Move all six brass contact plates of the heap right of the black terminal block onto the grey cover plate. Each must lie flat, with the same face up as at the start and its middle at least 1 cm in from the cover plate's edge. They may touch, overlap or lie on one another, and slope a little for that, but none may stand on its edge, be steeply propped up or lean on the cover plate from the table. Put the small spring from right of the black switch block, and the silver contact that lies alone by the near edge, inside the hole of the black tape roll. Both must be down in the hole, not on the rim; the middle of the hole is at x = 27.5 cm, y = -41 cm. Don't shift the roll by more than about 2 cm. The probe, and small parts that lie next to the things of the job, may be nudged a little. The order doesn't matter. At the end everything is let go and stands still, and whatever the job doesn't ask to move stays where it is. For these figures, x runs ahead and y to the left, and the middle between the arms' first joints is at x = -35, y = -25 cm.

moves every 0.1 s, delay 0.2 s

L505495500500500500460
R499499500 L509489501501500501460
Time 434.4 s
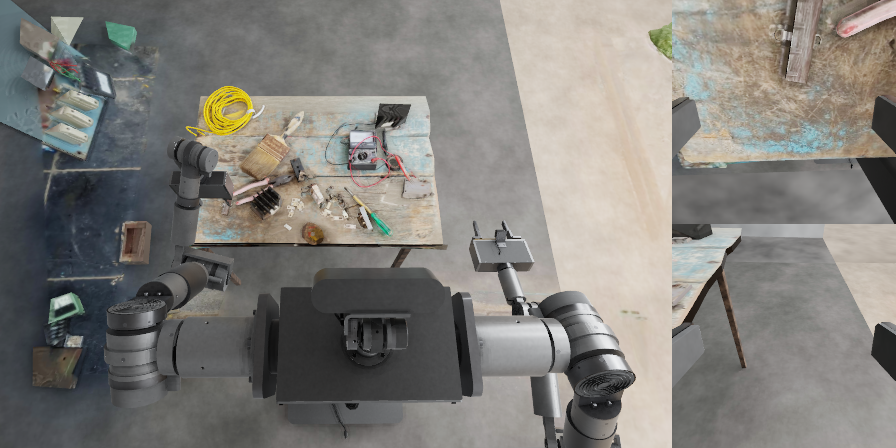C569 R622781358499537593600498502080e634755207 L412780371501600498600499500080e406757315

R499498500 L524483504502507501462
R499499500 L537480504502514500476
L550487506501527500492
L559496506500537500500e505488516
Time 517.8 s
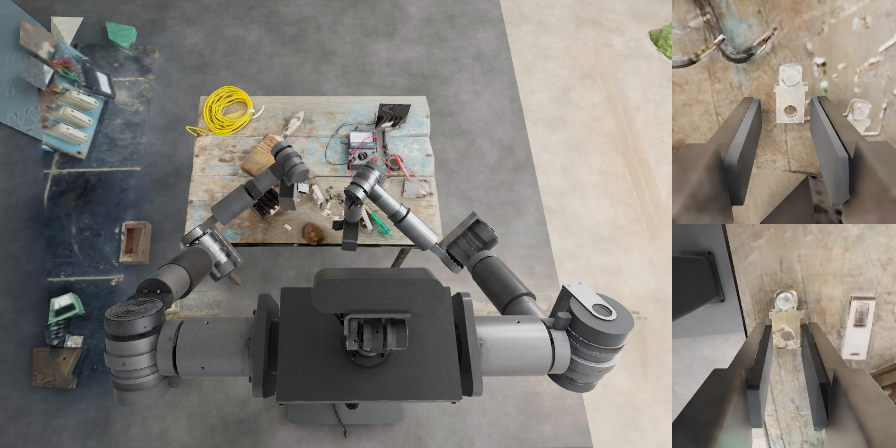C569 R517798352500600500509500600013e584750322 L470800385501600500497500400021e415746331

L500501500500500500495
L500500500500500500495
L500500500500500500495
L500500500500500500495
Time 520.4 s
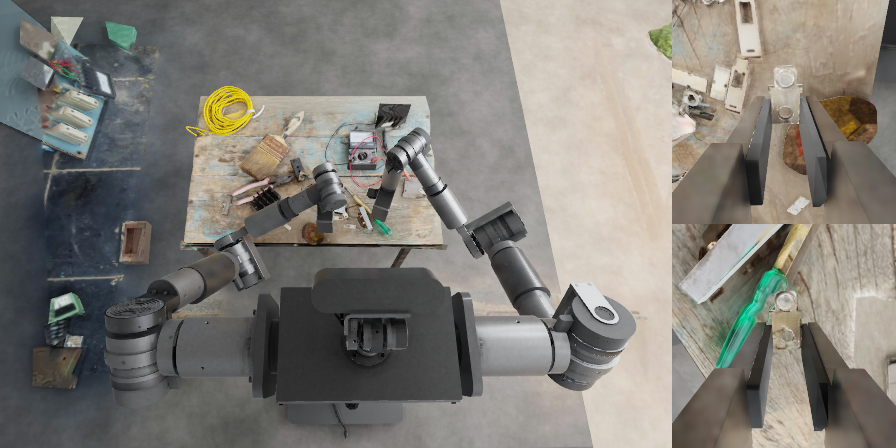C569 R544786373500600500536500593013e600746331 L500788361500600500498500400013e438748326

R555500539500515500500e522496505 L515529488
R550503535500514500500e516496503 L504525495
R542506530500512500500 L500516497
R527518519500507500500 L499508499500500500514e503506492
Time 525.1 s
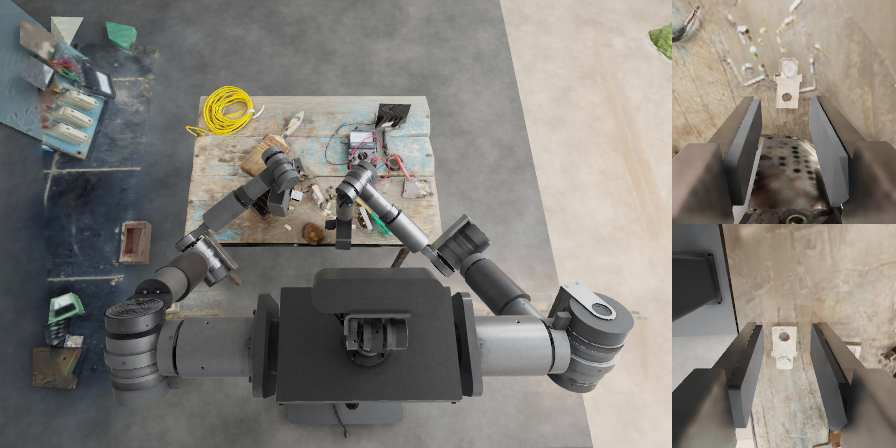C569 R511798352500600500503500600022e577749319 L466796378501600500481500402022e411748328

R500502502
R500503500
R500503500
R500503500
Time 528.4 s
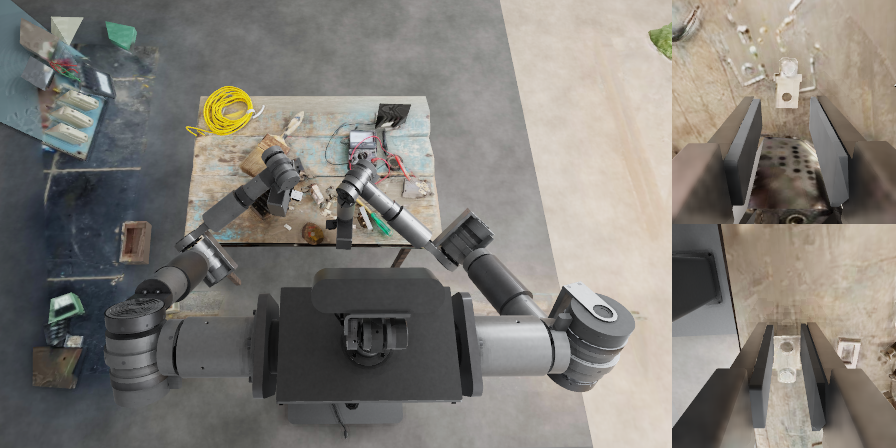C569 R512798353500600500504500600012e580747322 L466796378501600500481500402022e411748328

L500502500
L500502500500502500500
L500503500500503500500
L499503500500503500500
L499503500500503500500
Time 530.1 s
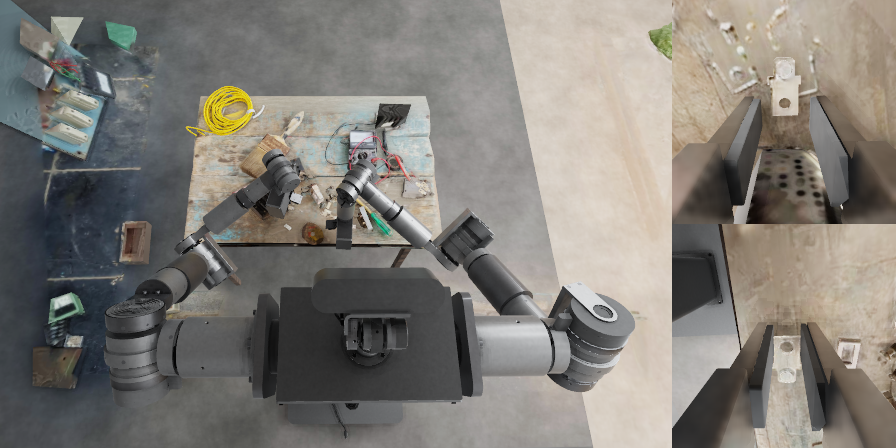C569 R512798353500600500504500600012e580747322 L466799378501600500475500403022e411750326

L500502500
L500502500
L500503500
L500503499
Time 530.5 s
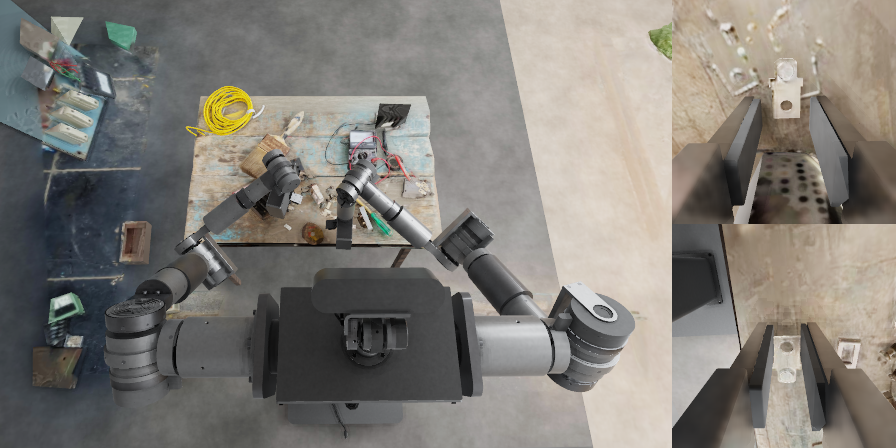C569 R512798353500600500504500600012e580747322 L466800378501600500475501403022e411750326

hold
L500500500
hold
L500500499
L500499499
hold
L500500500500500500495
L500501500500500500495
L500501500500500500495
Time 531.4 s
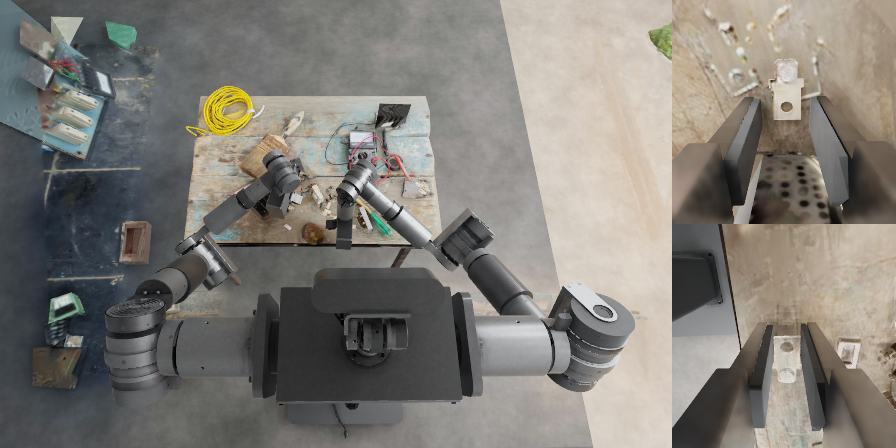C569 R512798353500600500504500600012e580747322 L466800378501600500475501403020e411750326

L500500500500500500495
L500500500500500500495
L500500500500500500495
L500500500500500500495
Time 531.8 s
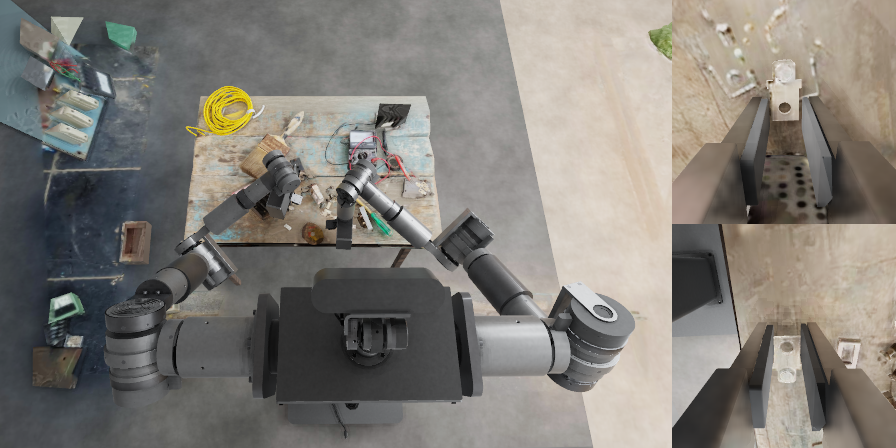C569 R512798353500600500504500600012e580747322 L466800378501600500475500403014e411750326

L500500500500500500495
hold
L500497500500500500508
L500493500
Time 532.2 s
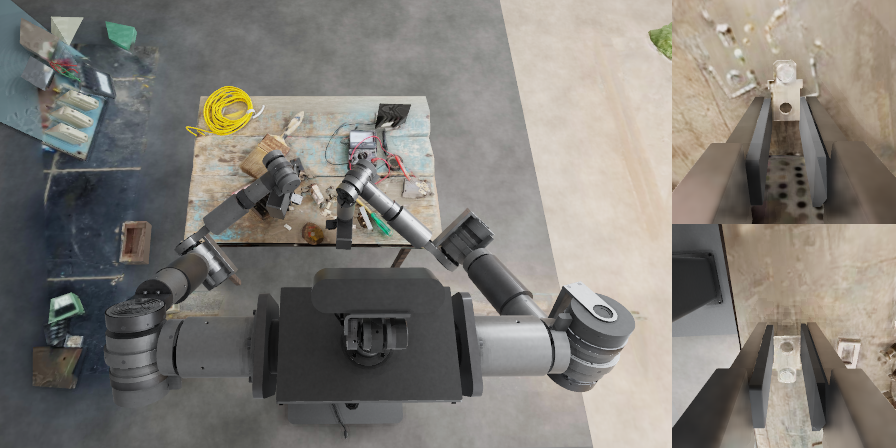C569 R512798353500600500504500600012e580747322 L466800378501600500475501403012e411750326

L500491500
L501491501
L501495501
hold
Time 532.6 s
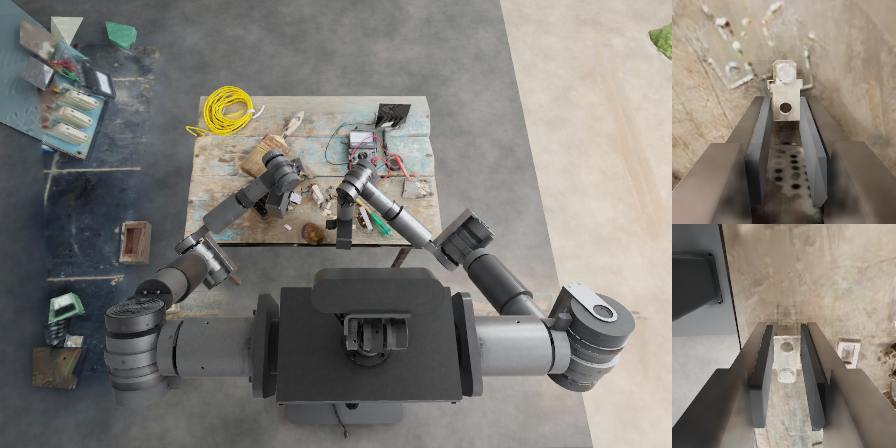C569 R512798353500600500504500600012e580747322 L465799377500600500475500403013e411750326

hold
hold
R502494500
R503487502
R511476509500504500500 L502493499
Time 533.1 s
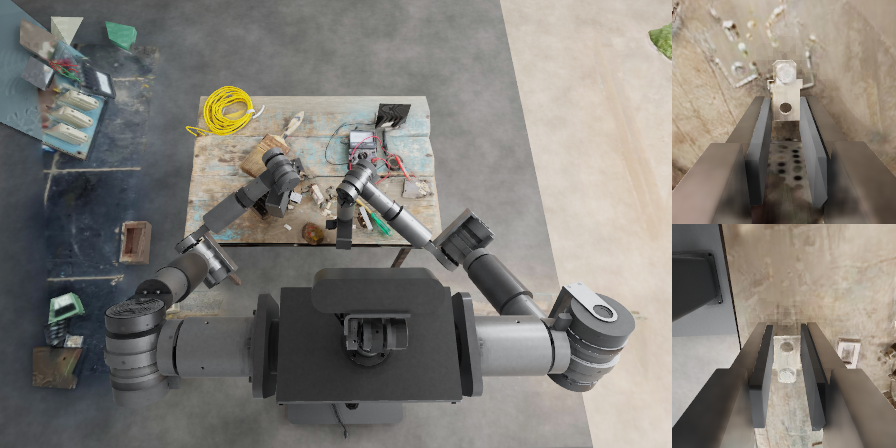C569 R512797353500600500504500600012e580747323 L465798378500600500475500403013e411749327

R520468514501507500500 L504486497
R535479525501511500500 L520479490
R548492533500514500500 L534476483
R555499535500516500500 L548485475
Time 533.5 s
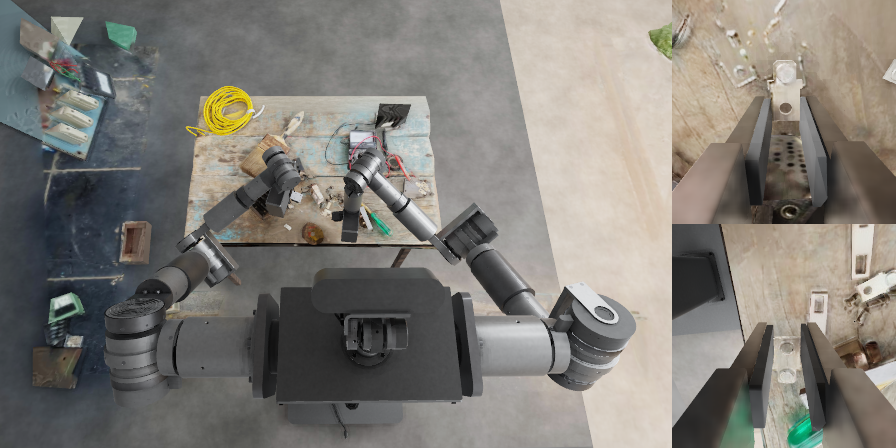C569 R518787357500600500511500599012e583745327 L467794376500600500475500403013e414749328

R555501536500517500500 L557496470500500499500
R556502535500516500500 L561500467
R556501535500516500500 L560500466500500500500
R556501535500517499500e527500503 L555503469
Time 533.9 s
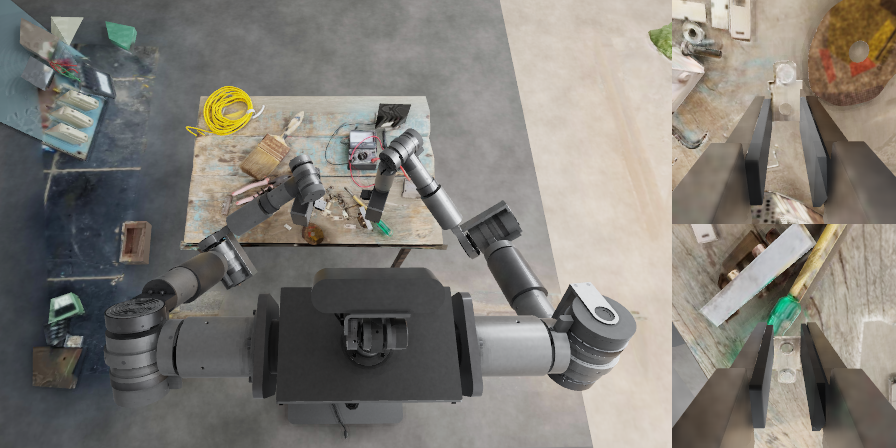C569 R540786372499600500534501594012e597745331 L487788366501600500476501403013e428749327

R556501535500517499500e524499503 L551506471
R548504530500514500500 L532518481
R544507527500513500500 L516528490
R528519516500508500500 L504524495
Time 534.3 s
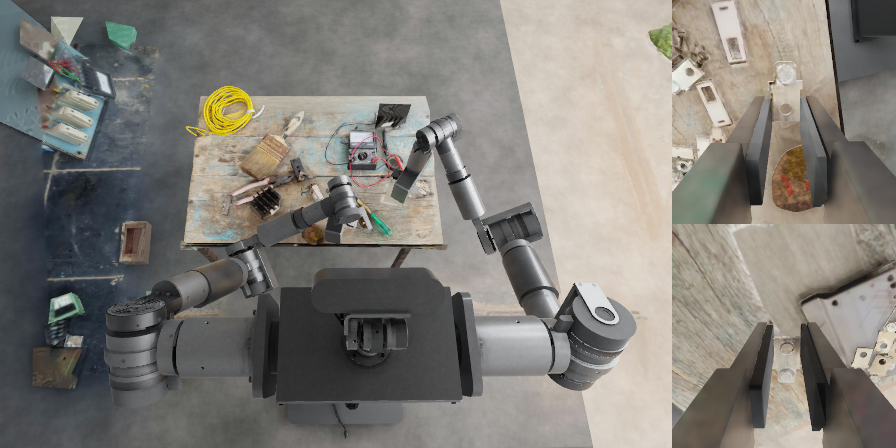C569 R562787386500600500555500583012e608745333 L509791355501600501477501403013e444749323

R513530506500503500500 L500517498
R504526500 L499509499500500500514
R501517499e494508492 L499502499500500500508e503504494
R500508499499500500514e493505495 Le504503494
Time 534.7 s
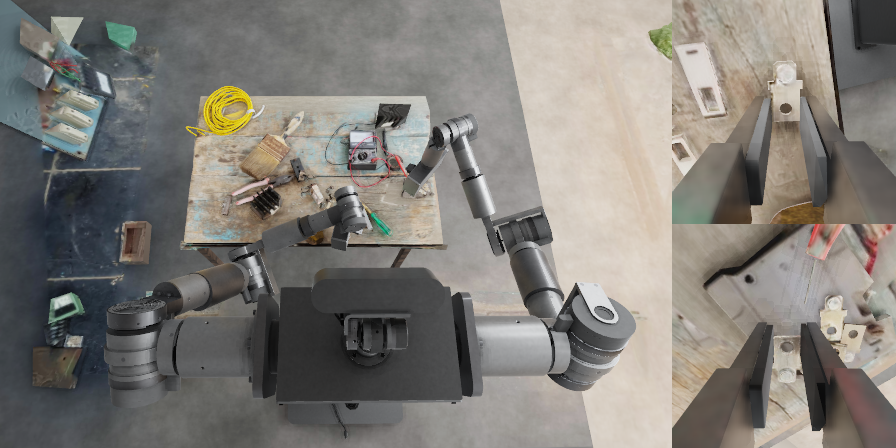C569 R572795393500600500563500577012e614746332 L512799353501600500477500403018e445752320

R498502497499500501509
hold
hold
hold
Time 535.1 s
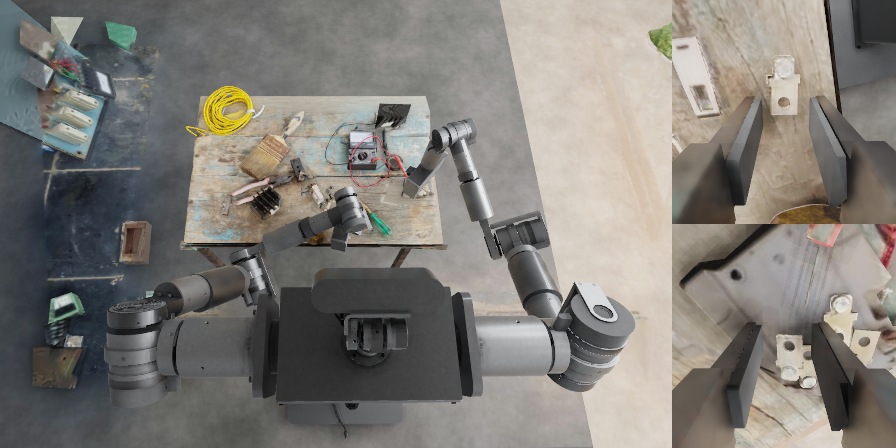C569 R572798393500600500564500577022e613748330 L511800353501600500477500403021e446753319

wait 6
R498493499 L498494500
R496486498 L497488501
R484478492501497499500 L492474503500501500500
R474471485501494499500 L487463503499503500500
R458481476501491500500 L471472508500508500500
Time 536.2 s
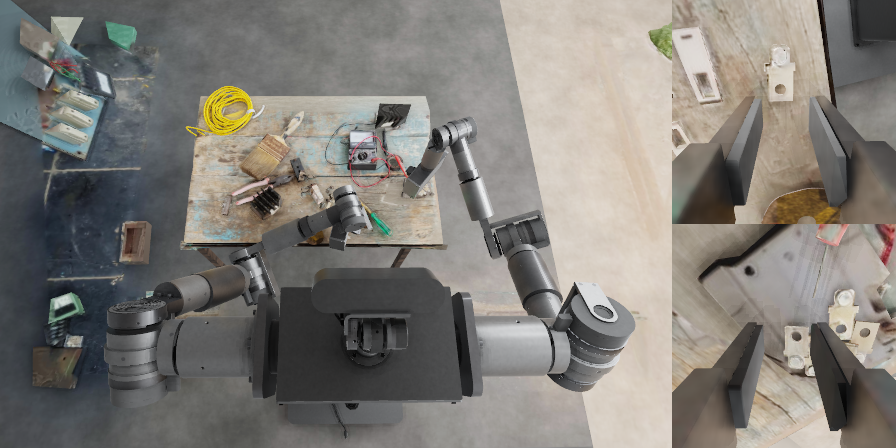C569 R571794391500600499563500578022e611747331 L510796353500600500476500403021e445752319

R447494469500489501500 L455484511501512499500
R444500464500488500500 L443494512501513500500
R444500464500488500500e461506485 L439499513501513501500
R443500464500488500500e460504485 L439503513500513501500
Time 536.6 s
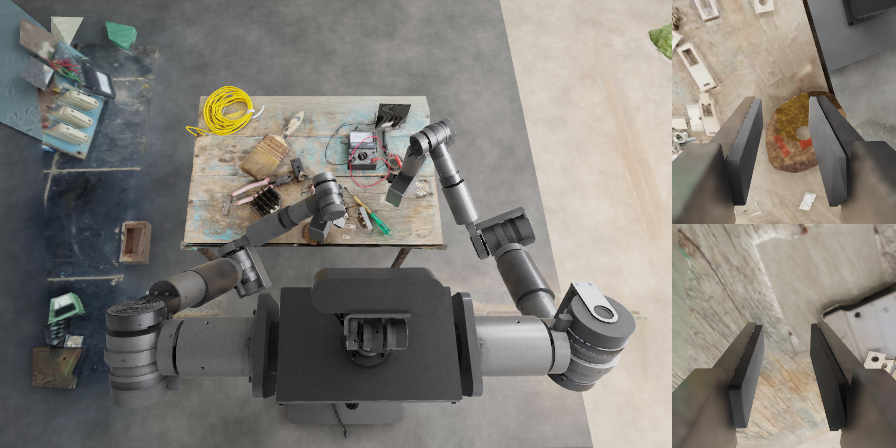C569 R553788380500600500551499586022e602747330 L496786355501600499462500408021e436751324

R441500463499488501500 L441504512500513500500
R443500464500488501500 L457516509500508500500
R443500464500489500500 L471529506500503501500
R454510470500491500500 L484526501e489513484
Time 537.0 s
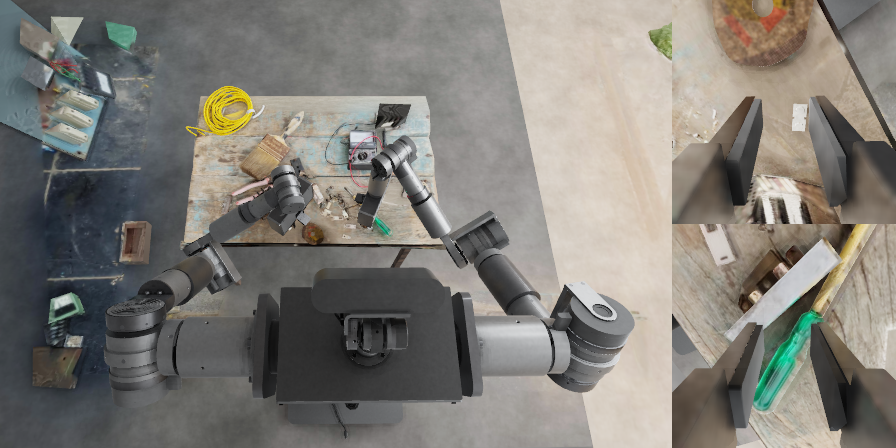C569 R530788365500600500536500593022e586748324 L473787359501600500444501417021e415752324

R465520477500493500500 L492519499e500513485
R482522486499497500500e495502495 L500510498
R493518493e504502500 L500503499
R501510500
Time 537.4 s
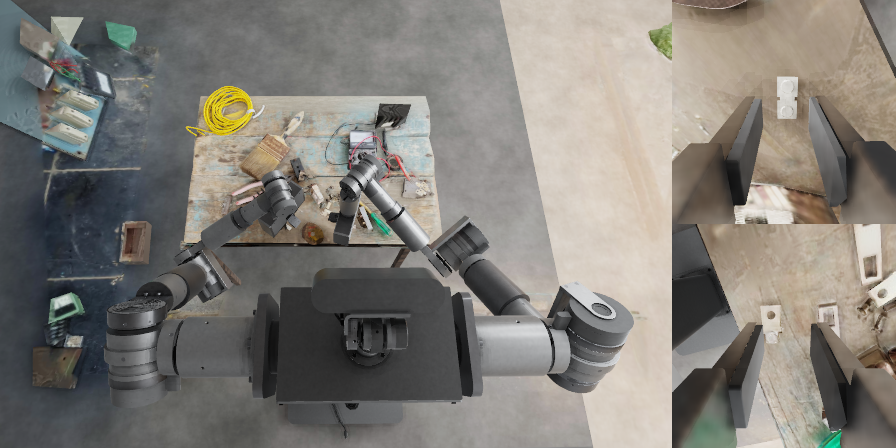C569 R512793354500600500525500597022e576748318 L467796360500600500442500419021e409755320

R501502500 Le504503497
Le504503497
L502500499
hold
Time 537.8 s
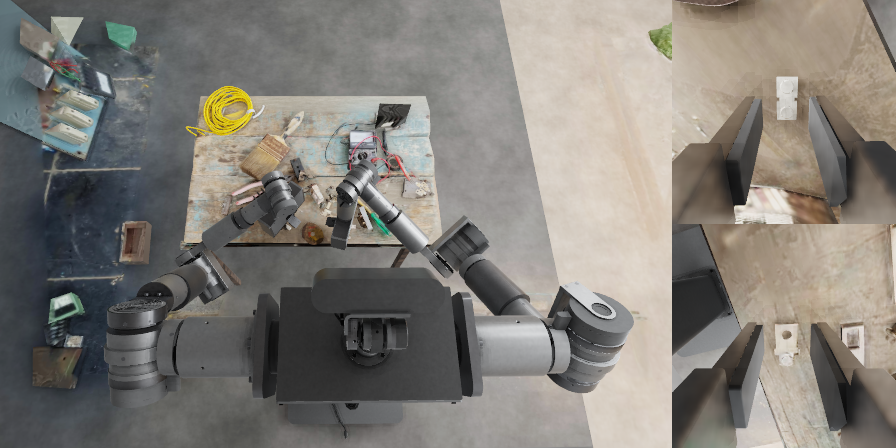C569 R512797353500600500524500597022e577749318 L467796361500600500442500419021e410756319

hold
R500502500
R500503500
R501502500
R501502500
R500503500
R500503499e504497506
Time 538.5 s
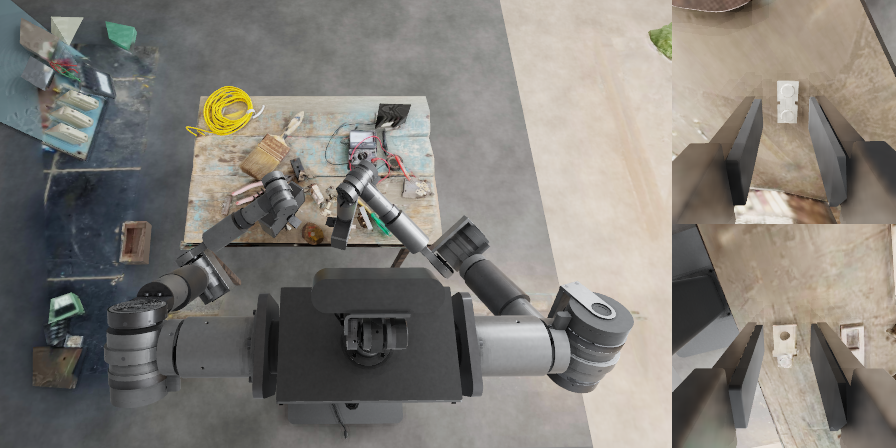C569 R512797353500600500524500597022e577749318 L467796360501600500442500419021e410756319

R500503499e505497508
R502502502
R501502501
R500503501
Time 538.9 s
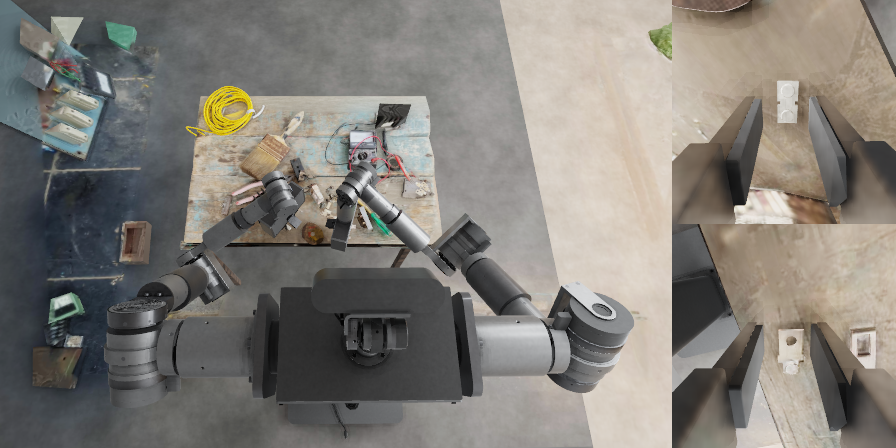C569 R512799352500600500524500597022e578749320 L467796360501600500442500419021e410756319

R500503500
R500502500
R501502500
R501502500e503497505
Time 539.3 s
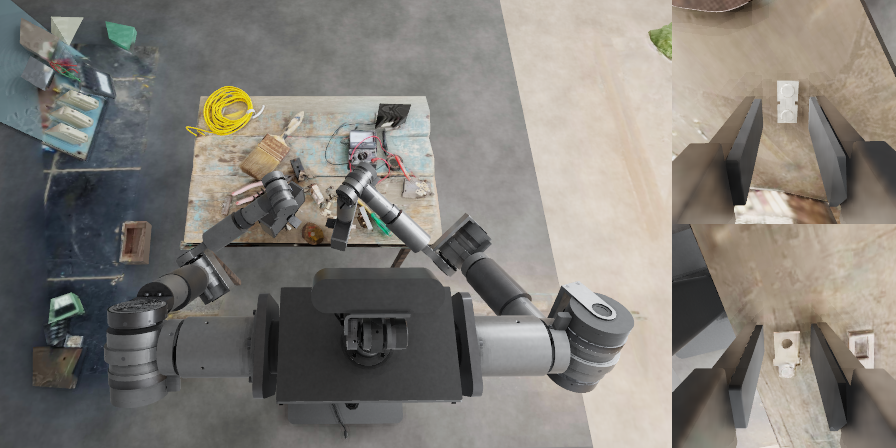C569 R512800353500600500524500597022e579749320 L467796360501600500442500419021e410756319

R500502500e503497506
R501502502
hold
hold
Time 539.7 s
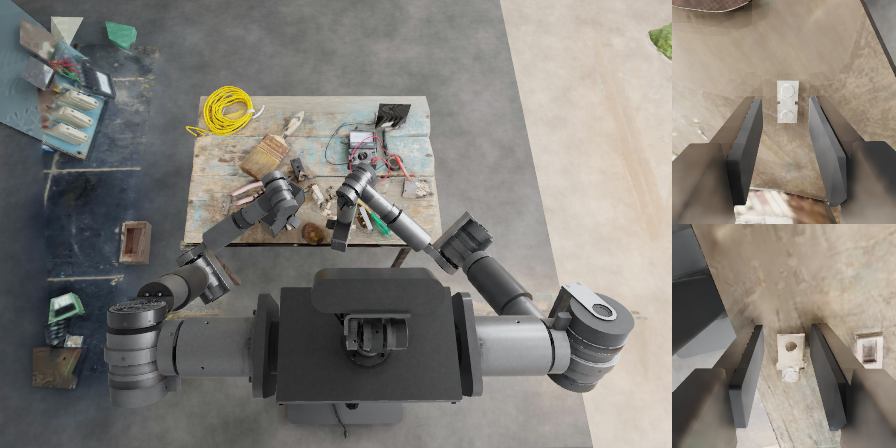C569 R512801352500600500524500597021e580749321 L467796360501600500442500419021e410756319

hold
R500499500
R500498499
hold
R500500500500500500495
R500502500500500500495
R500501500500500500495
R501500500500500500495
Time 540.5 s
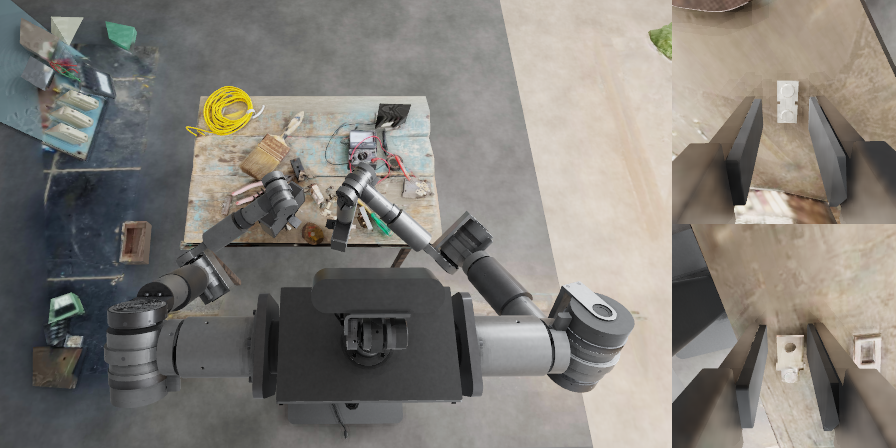C569 R512800352500600500524500597018e580749321 L467796360501600500442500419021e410756319

R500500500500500500495
R500500500500500500495
hold
hold
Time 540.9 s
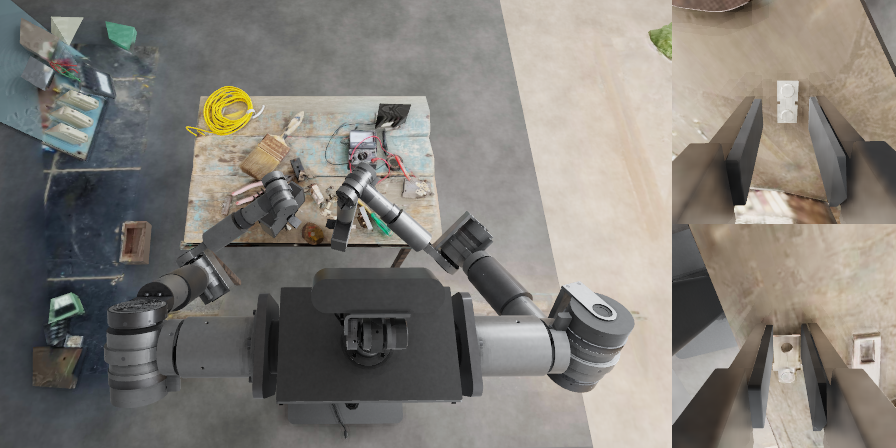C569 R512801353500600500524500597012e580749321 L467796360501600500442500419021e410756319

hold
R500496500500500500508
R500492500
R500492500
R500492500
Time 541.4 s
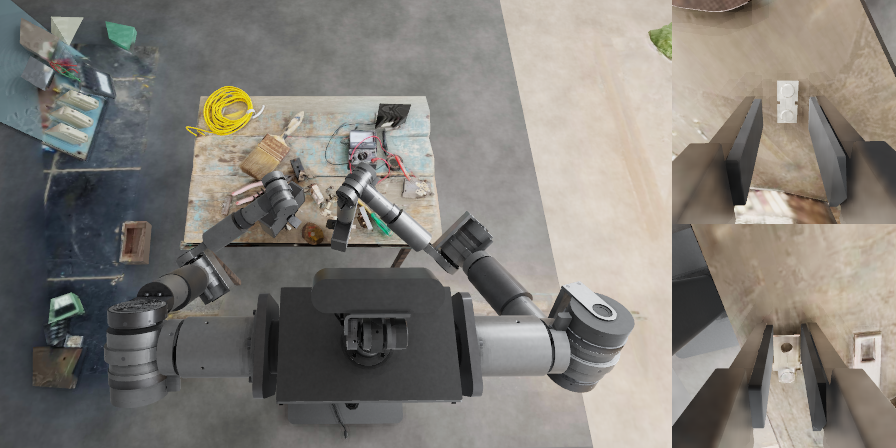C569 R512800352500600500524500597012e580749321 L467796360501600500442500419021e410756319

R499495500
R499498501
hold
hold
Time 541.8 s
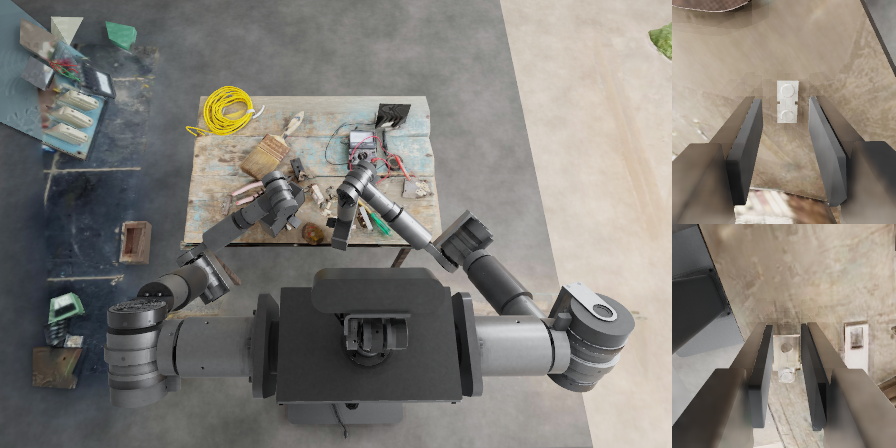C569 R512798353500600500524500597012e580748322 L467796360501600500442500419021e410756319

hold
L499501500
L500502500
L499502500501501500500
L499502499
L499503499e506506493
L500503500e508507492
